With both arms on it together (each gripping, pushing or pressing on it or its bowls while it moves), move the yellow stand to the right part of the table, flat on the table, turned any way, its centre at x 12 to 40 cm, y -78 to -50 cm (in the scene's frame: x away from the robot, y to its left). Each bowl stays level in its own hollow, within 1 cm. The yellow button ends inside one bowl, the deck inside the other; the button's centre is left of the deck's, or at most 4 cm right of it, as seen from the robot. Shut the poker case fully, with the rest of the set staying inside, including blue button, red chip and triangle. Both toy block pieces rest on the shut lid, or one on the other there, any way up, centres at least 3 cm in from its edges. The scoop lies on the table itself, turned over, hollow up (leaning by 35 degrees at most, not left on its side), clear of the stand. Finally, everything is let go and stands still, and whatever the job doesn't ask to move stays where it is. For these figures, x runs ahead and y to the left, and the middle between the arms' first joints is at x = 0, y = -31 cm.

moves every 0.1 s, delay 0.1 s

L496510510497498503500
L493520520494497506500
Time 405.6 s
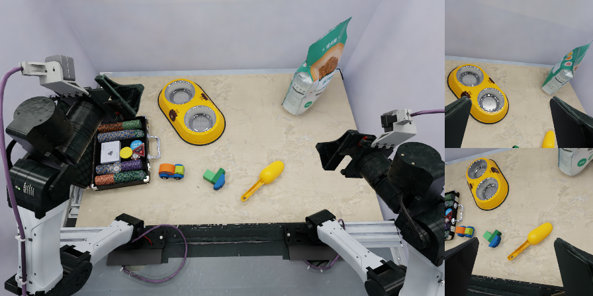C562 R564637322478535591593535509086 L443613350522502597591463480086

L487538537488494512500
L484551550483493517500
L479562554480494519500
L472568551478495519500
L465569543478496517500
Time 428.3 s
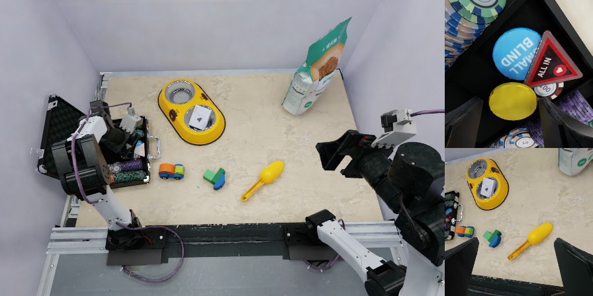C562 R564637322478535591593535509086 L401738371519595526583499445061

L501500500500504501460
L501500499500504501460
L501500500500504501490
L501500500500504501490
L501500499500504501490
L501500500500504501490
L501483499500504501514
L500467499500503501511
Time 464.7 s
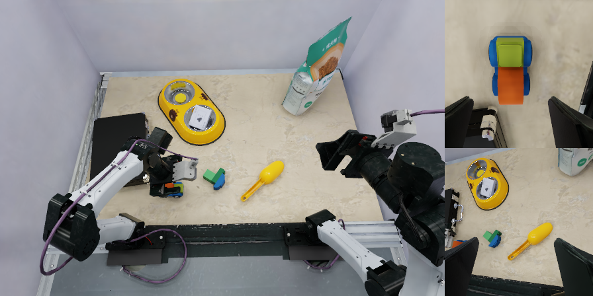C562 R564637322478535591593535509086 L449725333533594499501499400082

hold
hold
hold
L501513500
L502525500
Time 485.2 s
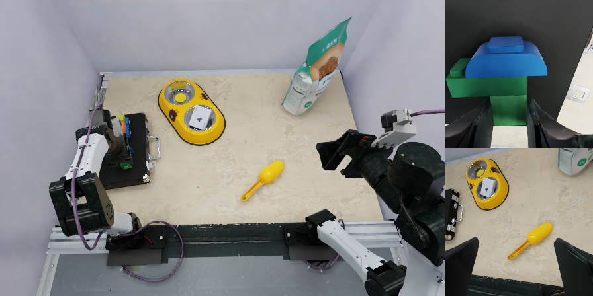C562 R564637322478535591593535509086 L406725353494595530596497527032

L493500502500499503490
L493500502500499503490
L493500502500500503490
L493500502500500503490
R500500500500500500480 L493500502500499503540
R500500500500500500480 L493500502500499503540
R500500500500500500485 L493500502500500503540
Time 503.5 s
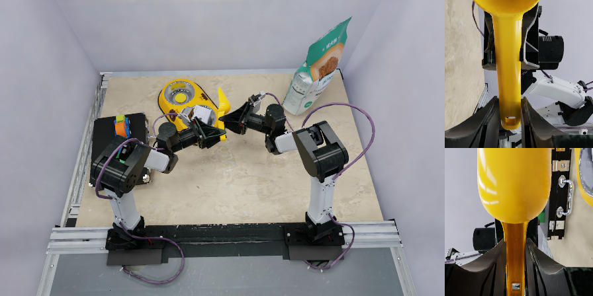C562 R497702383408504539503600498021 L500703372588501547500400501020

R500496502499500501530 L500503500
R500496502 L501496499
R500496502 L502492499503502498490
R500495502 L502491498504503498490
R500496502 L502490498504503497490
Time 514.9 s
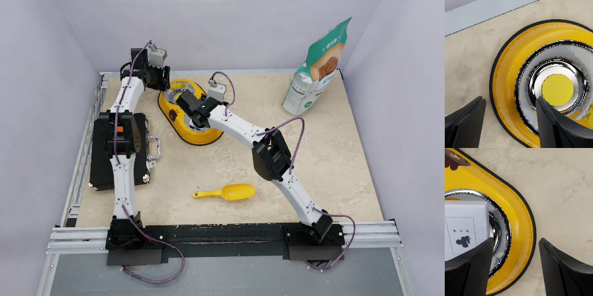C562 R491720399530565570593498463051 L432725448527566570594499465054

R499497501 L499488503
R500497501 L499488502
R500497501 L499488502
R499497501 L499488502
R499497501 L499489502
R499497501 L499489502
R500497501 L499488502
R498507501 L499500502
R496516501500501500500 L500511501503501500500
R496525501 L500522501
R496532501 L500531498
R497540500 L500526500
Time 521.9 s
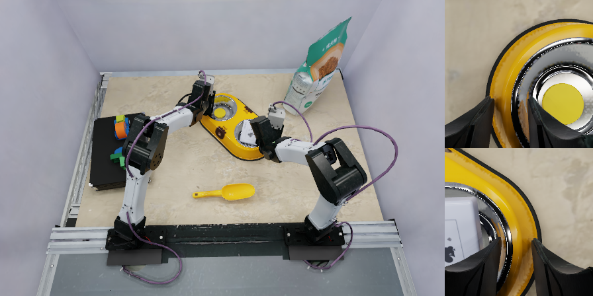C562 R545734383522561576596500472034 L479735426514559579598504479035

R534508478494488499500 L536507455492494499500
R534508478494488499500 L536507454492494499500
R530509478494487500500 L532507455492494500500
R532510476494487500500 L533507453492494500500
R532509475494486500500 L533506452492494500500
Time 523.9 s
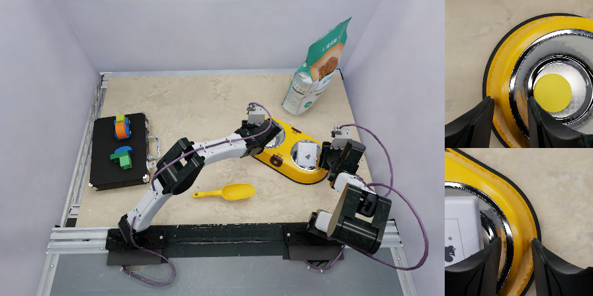C562 R598734362508560580600498492034 L526734387503561579600497498035

R498516478493492503500 L500515480496497505500
R498516478492493503500 L500515481496497505500
R498515479492493503500 L499514481496497506500
R498516479492493503500 L499514481496497506500
R497515481492494503500 L497514483496498506500
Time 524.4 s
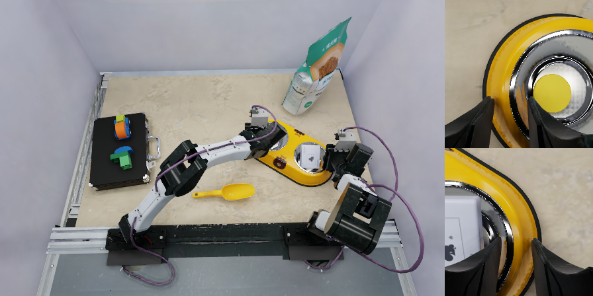C562 R601734360505559581600498495034 L528734385502561580600497500035

R495515482492495503500 L495514485496498506500
R493515484492495503500 L493514487496499505500
R492515484492496503500 L493514488496499506500
R492515484492496503500 L493514488496499506500
R500500500500500500500 L500500500500500500500
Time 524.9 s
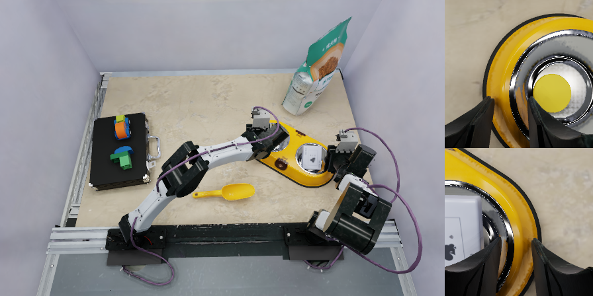C562 R602734359504559581600497497034 L529734383501561580600497501035

hold
R499501499
R500502498
R500502498
R500502498
R500501498
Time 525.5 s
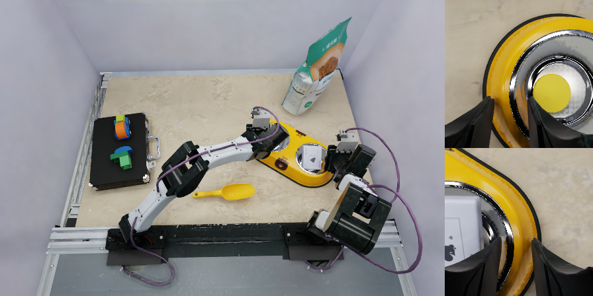C562 R602734359505559581600497496034 L530734384501561580600497501035

R500502498
R500502498
R500501498
R500501498
R500502498
R500502498
R500501498
R500501498
R500502498
R500502498
R500501498
R500501498
R500502498
R500502498
R500501498
R500501498
R500501498
R500502498
R500501498
R500501498
R499501498
R499501498
R499501498499499500514 L500500499500500500516
R500502498499499500514 L499500500500500500516
R499502498499499501511 L499500500500500500512
R497500500
R496500500501497501500 L499498500
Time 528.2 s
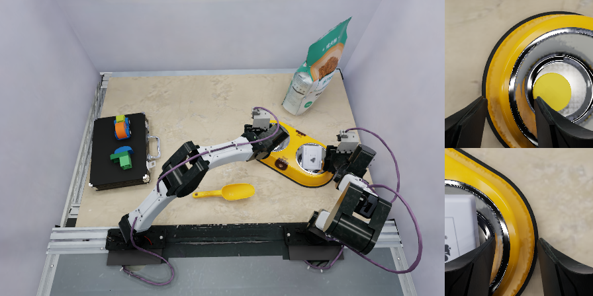C562 R603734359507560580600496494047 L530734383502561579600497500050

R496499500501497501500 L499498501
R496487500501497501500 L499483501
R496475500501497501500 L499468501
R496452500501497501500 L493442496
R498430504502497501500 L489417492
R499420506503496500500 L476408481502499497500
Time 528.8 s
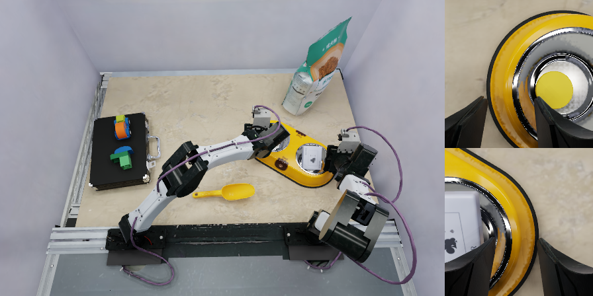C562 R603729357508562578600496493047 L528731382500563578600501500050

R496424503502496501500 L467401473504499495500
R492446497499496503500 L466412472504499494500
R490460494497496504500 L465434474503499497500
R491475495498496504500 L476463485
R492481498500496502500 L483484493
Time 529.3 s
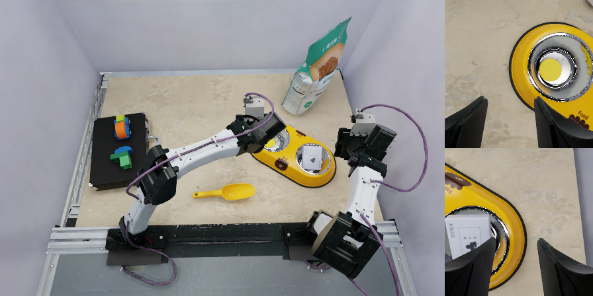C562 R604706359508561579600495493047 L520704373503562579600496499050

R494486500503496501500 L489491498
R495486503504496500500 L492489500503498500500
R497483505505496499500 L493488501503498499500
R497483506506496499500 L494488501503498499500
R498482506506496499500 L495486501503498498500
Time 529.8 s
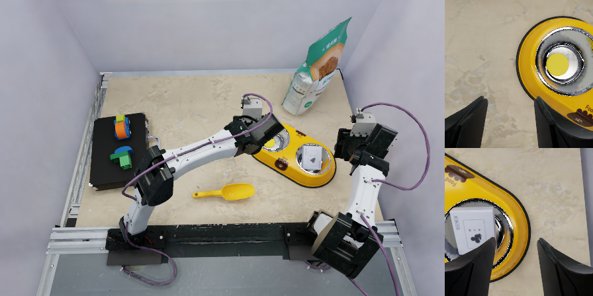C562 R603706357507564577600498493047 L518705372501563578600499499050

R499482506506496499500 L495485502504498498500
R498482507506496499500 L495485502504498498500
R498481507507496499500 L495485502504499498500
R498481507507496499500 L495485502504498498500
R498481507507496499500 L496484502504498498500
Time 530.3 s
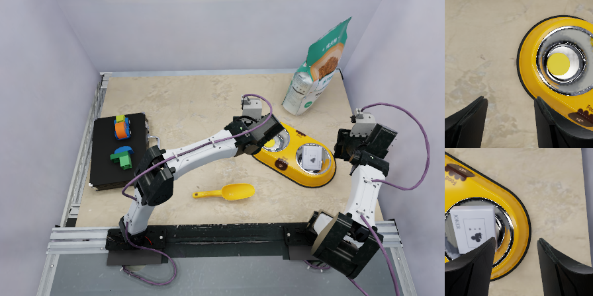C562 R603706357507564576600498493047 L518705371501563577600499499050

R498481507507496499500 L497482503504499497500
R498481507507496499500 L497482503504499497500
R498481507507496499500 L496482503504499498500
R498482507507495499500 L497482503504499498500
R497485507506495499500 L496482503504499497500
R497491505504496499500 L497482503504499497500
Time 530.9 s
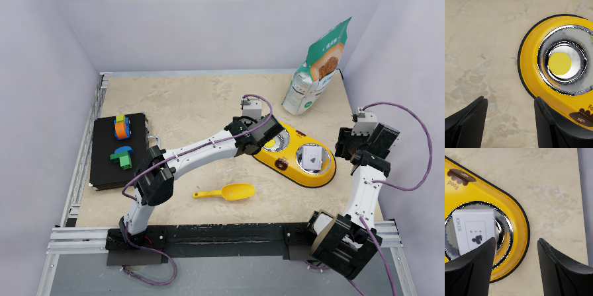C562 R603703358507562578600497494047 L517706371501564577600499499050

R497496504502497500500 L496482503504499498500
R498496504 L497482503504499497500
R498496504 L497482503504499497500
R498496503 L497482503504499497500
R498497503 L497482503504499498500
R498497503 L497482503504499497500
R498497503 L497482502504499497500
R498497503 L497482503504499498500
R498497503 L497482502504499498500
R498497503 L497482503504499497500
R498498503 L497482503504499497500
R499499502 L497482503504499498500
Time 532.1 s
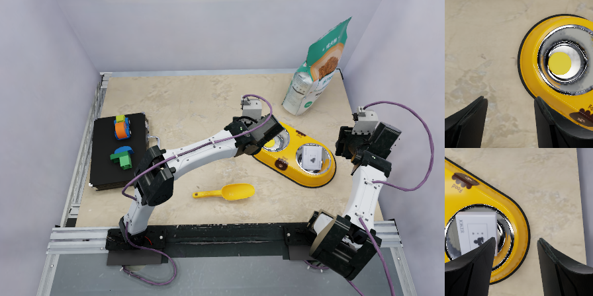C562 R603702358505560580600497495047 L517706371501564577600499499050

L497482503504499498500
L497482503504499497500
L497482503504499498500
L497482502504499498500
L497482503504499498500
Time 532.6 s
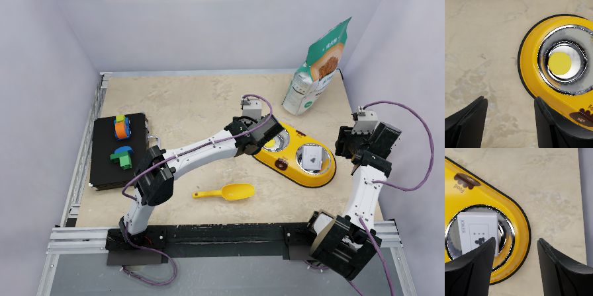C562 R602702358504560580600498496047 L517706371501564577600499499050

done
